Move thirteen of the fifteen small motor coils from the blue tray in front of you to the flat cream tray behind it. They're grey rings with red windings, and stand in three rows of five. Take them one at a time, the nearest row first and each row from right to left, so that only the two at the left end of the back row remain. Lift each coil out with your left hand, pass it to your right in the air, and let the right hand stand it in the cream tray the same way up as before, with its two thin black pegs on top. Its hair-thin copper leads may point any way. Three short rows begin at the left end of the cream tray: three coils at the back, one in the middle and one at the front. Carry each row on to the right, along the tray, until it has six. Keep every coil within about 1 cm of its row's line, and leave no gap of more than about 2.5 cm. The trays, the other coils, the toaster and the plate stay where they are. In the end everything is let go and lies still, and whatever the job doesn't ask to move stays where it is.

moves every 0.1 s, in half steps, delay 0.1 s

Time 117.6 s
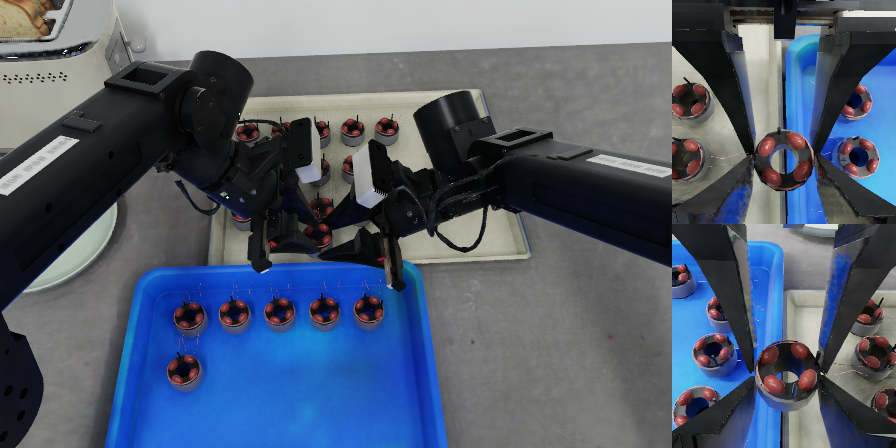C554 R499631338415552500497496600035 L491630342557582500510493401035

R504508500 L502498502502500500514
R504506500 L500498500500500500510
R498490502 L500506496
R496486504506498504490 L499506494
R494486503506498504490 L500506496
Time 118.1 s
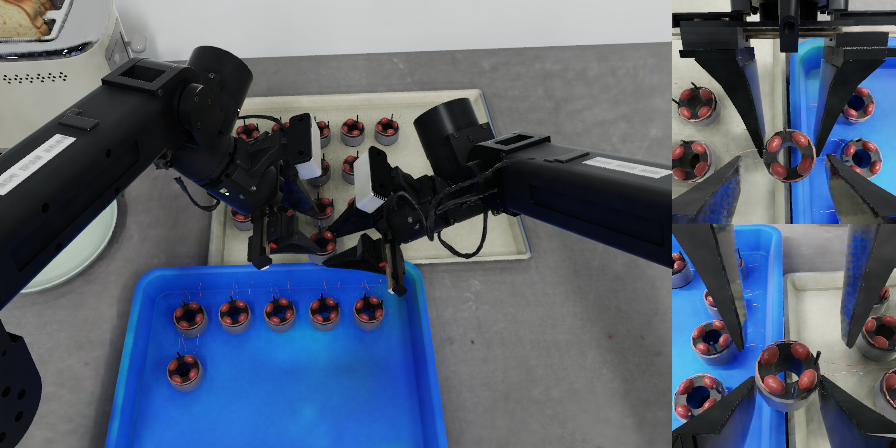C554 R500634338417555500500499600035 L492629343558582501510494401048

R496488502 L500506498
R496490498 L500504498
R498494498
R514496503 L490500499
R528496506 L480494498
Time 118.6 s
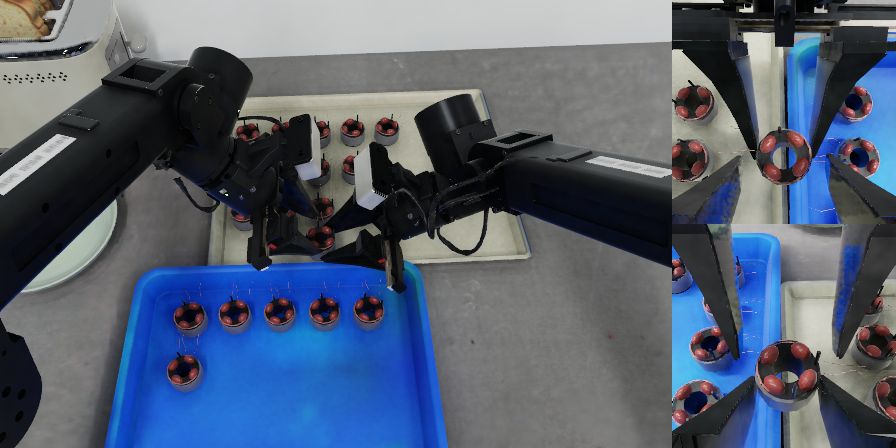C554 R500633339416554500499497600035 L491629342557582501510494401048

R540496527498508500490 L463494485
R544498546500516500490 L448492476
R536500553500524500490 L443492467
R530506553498532498490 L443496459506502499500
R519508538498526498490 L460498471
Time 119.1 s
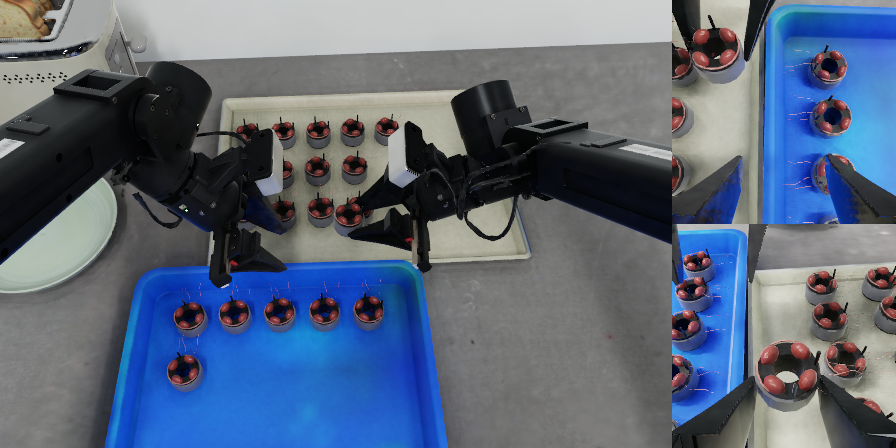C554 R508632346416553509509497600035 L481630336557582499511491401048

R521506542498530498490 L460498471
R522504550500534498490 L455502462
R520504546500530498490 L460500469
R522502548500530498490 L458500470
R526502552500534498490 L453502460504500498500
